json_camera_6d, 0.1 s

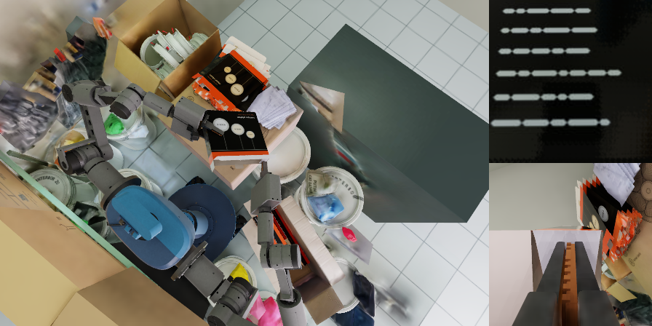R 66 8 870, 2 -86 50, -35 47 81, 0. L -87 -86 858, 88 47 9, -35 49 80, 41. Camera 1113, 1 -22 -98
{"right": {"position": [0.066, 0.008, 0.870], "rotation": [0.937, 0.195, 0.288, -0.347, 0.466, 0.814], "gripper": 0.000}, "left": {"position": [-0.087, -0.086, 0.858], "rotation": [-0.332, 0.732, -0.595, -0.349, 0.491, 0.798], "gripper": 0.041}}

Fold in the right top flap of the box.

{"right": {"position": [0.065, 0.008, 0.870], "rotation": [0.937, 0.195, 0.288, -0.347, 0.466, 0.814], "gripper": 0.000}, "left": {"position": [-0.087, -0.085, 0.856], "rotation": [-0.333, 0.735, -0.591, -0.347, 0.488, 0.801], "gripper": 0.028}}
